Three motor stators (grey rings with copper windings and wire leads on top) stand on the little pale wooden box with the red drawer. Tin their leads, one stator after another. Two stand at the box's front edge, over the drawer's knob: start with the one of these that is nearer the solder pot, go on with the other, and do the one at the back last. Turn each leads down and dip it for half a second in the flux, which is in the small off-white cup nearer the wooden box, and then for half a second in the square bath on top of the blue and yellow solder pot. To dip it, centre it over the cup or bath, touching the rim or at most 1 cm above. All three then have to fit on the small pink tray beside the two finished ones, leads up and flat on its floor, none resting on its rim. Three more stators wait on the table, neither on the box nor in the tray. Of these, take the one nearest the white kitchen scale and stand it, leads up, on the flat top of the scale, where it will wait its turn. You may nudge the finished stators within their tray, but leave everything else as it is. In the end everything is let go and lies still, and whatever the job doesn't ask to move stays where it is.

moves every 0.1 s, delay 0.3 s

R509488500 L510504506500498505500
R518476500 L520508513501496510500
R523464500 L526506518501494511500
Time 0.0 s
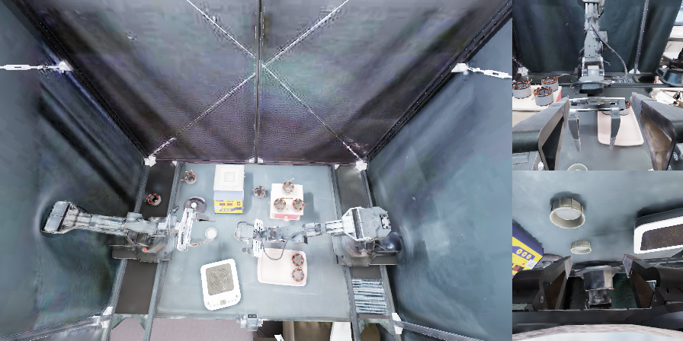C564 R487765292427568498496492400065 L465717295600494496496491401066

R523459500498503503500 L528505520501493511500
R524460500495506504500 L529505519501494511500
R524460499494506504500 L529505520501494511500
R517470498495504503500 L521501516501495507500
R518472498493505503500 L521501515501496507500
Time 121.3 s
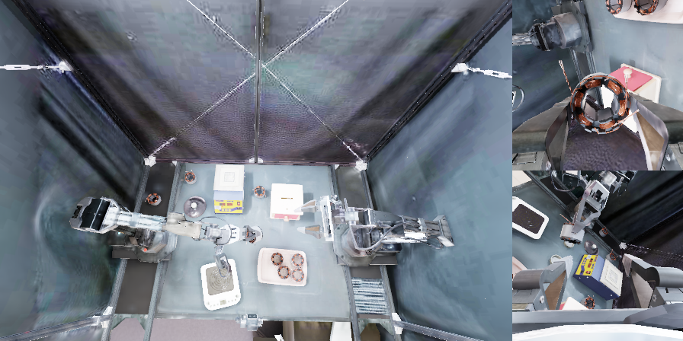C564 R538693299408538509479432570065 L503725292581558503442581510058

R518490493501497498500 L512515475485487512490
R515492494501497497500 L512514475486487511490
R513493495501498497500 L512515475487487511490
R510494495501498498500 L511515476488486511490
R508495495501498498500 L511515476489485512490
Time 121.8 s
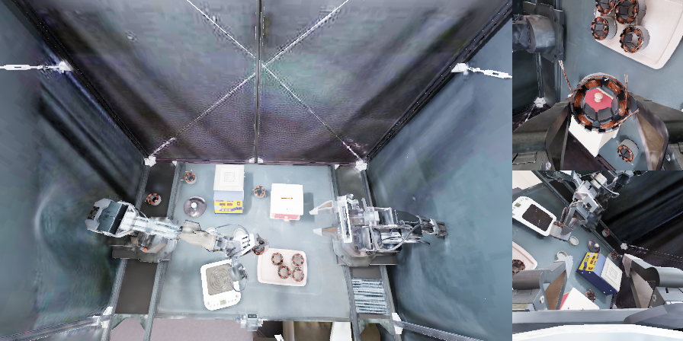C564 R549688296408539506475431568065 L509733282569572501429567478058

R507495497501498498500 L510516477489485511490
R506496497501498497500 L510516478489484511490
R504497498501498497500 L509519480490484511490
R503498499501499497500 L508518482491483510490
R502498500 L506521484492483510490
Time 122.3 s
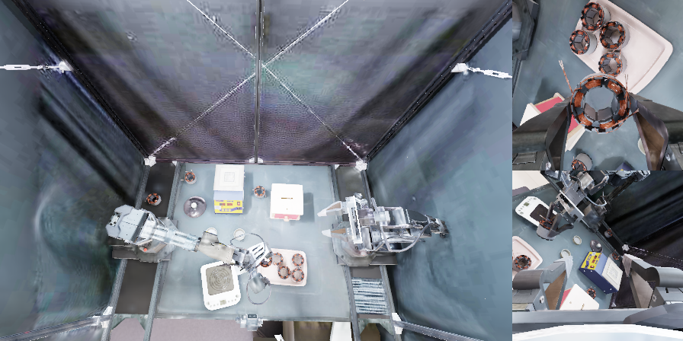C564 R555685294409541504472431566065 L514741272555584500428547449058

R501499500501499498500 L505522485493483510490
R499501498 L504522489493483507490
R498501500 L502522492493482504490
R497501500 L501520495494482501490
R497501501 L500517496494482500490
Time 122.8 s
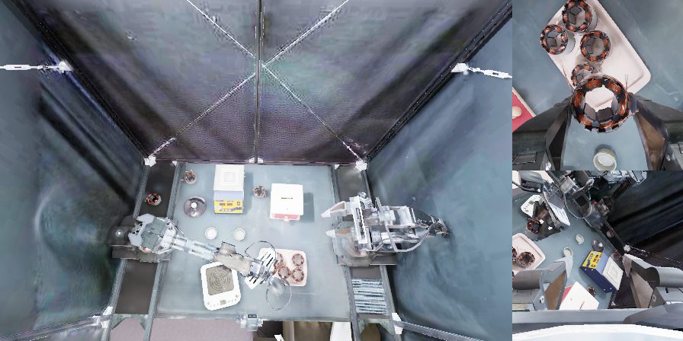C564 R557683293410543503469430564065 L518754264538592501443524422058

R497501501 L499514498494482499490
R496501500 L497514501494482500490
R496502501 L497513501495482500490
R497503501 L496512501496483500490
R498501500 L496507501498490500490
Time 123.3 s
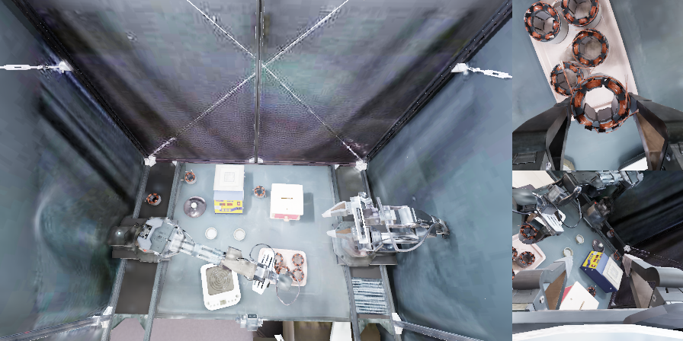C564 R557683293410543503469430564065 L519763262537593501471513405058

L496506501497490500490
L496505501496487499490
L496504501498490500490
L496504501498490500490
L495504501497488500490
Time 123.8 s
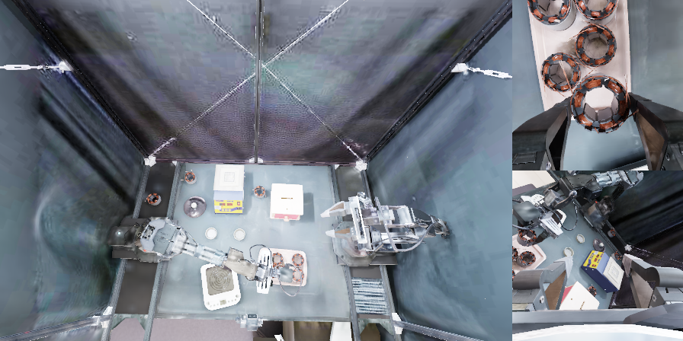C564 R556683293410544503468430564065 L519767262536593502496504400058

L496503501498492500490
L496503501
L496502501
L496499502
L496499501
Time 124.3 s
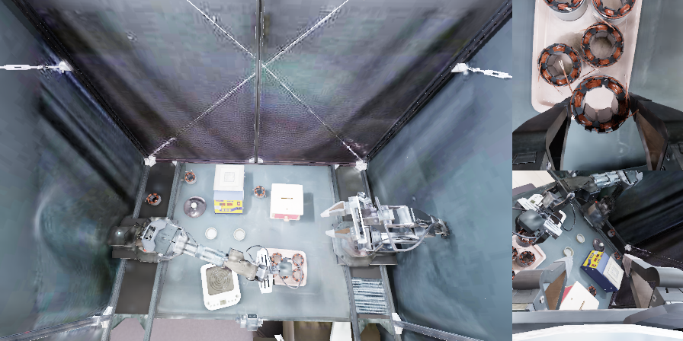C564 R556683293410544503468430564065 L519770262536593503511499401058

L496498501
L496497501
L497497501
L498496501
L499496500
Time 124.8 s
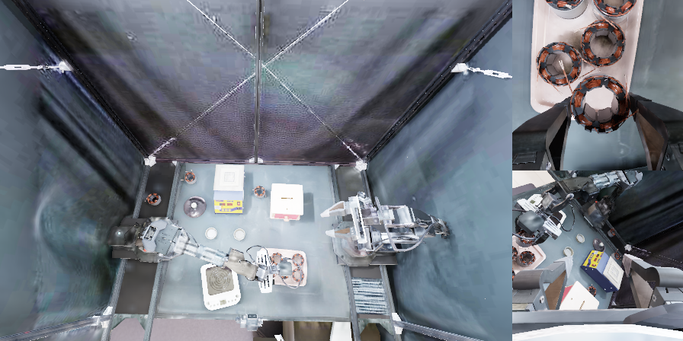C564 R556683293410544503468430564065 L519771263535593504511500401058

L500495500
L500494499
L501494500
L500495499
L501497500
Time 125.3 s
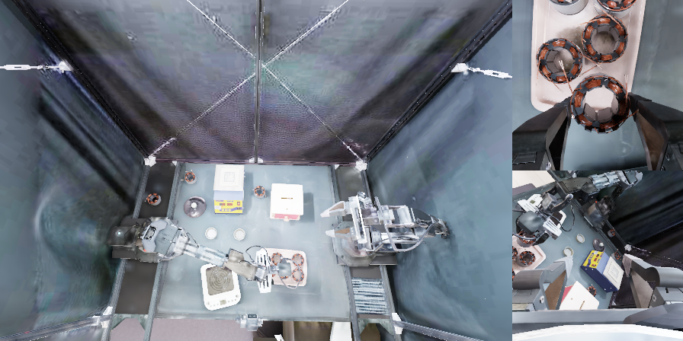C564 R556683293410544503468430564065 L518771263535594504510501401058

hold
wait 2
L500515500
L500529500
L499537500
L497541500
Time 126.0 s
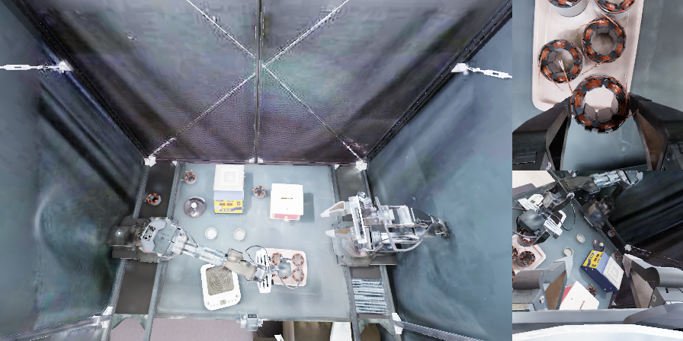C564 R556683293410544503468430564065 L518770263536593504510500400058

L495537500
L496530500
L496523500
L497517501
L496516501
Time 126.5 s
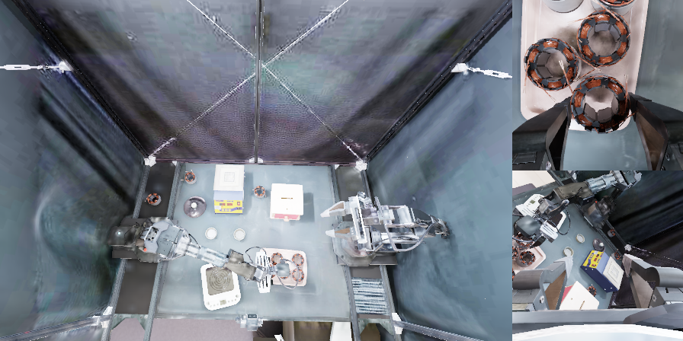C564 R556683293410544503468430564065 L519779262538592503509500400058

L496516500
L496515501501499502514
L496515501501499502508
L497511500500500502506
L497510501
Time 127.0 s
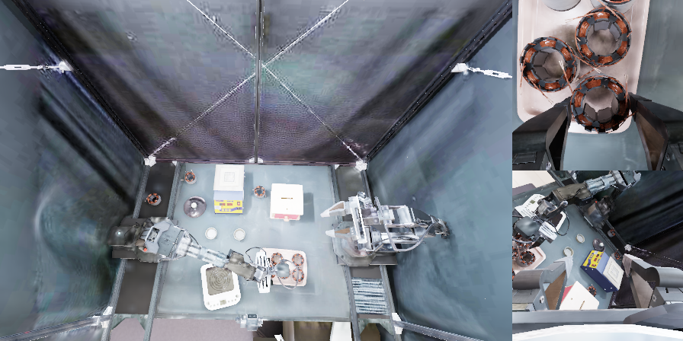C564 R556683293410544503468430564065 L519780262538592503509500400058

L498507501
L499503501
L495482501
L492461501
L490443509500502499500
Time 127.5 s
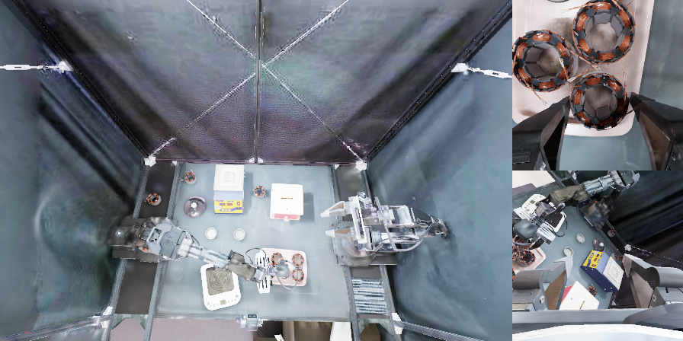C564 R556683293410544503468430564065 L518783262536593504510500400064

L491433517500504497500
L492449529500502497500
L493465540
L494477543
L494482544
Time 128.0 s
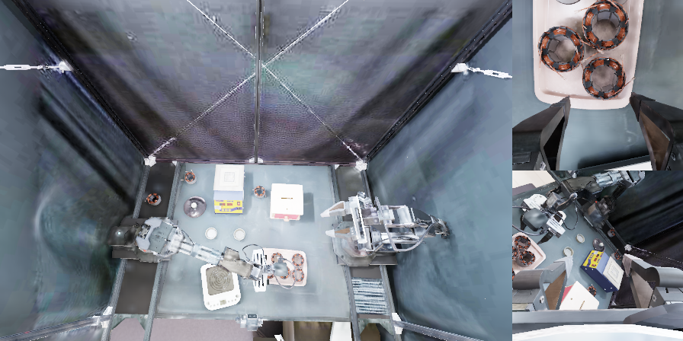C564 R556683293410544503468430564065 L513767266535594503505502400064

L494487543499498499500
L495490542499498498500
L496491542499497498500
L496492543499497498500
L495492544499497498500
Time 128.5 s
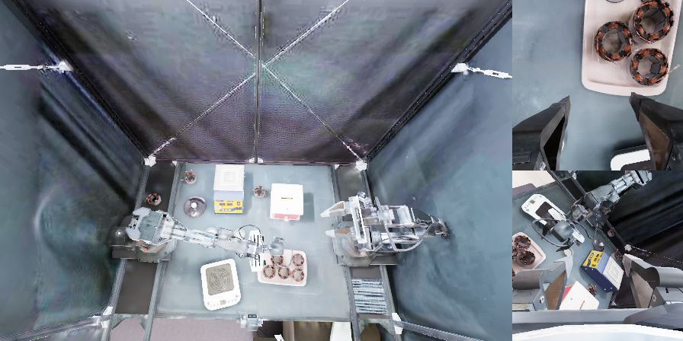C564 R556683293410544503468430564065 L510763283534594504506502400064

L495492543499497498500
L495493543499497498500
L496492543500497498500
L496491543500497497500
L495492542499497498500
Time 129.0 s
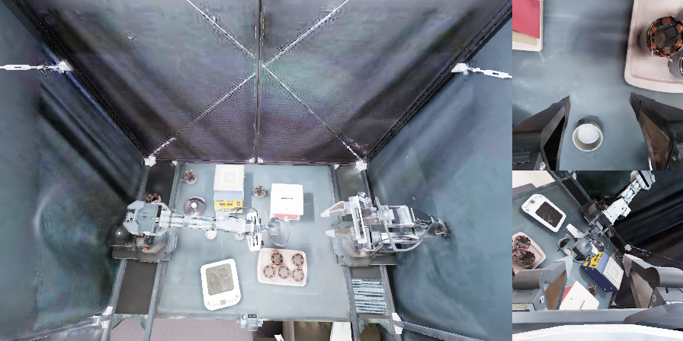C564 R556683293410544503468430564065 L508763303534594505510501400064

L495492542499497498500
L495492543500497498500
L496492543500497498500
L496493543500497498500
L497494544500497498500
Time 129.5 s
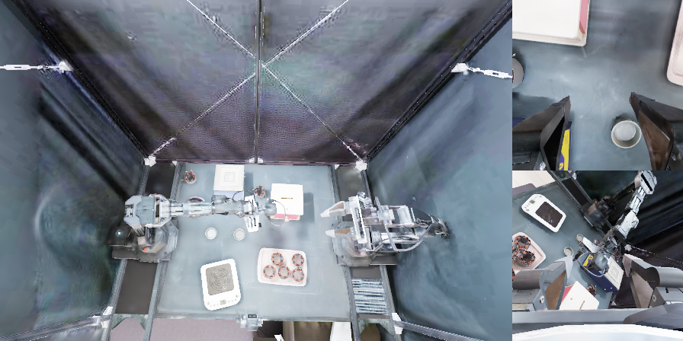C564 R556683293410544503468430564065 L505763319534594506512501401064

L498495544499497498500
L497497543499497498500
L497501544499497499500
L499503541
L501502538
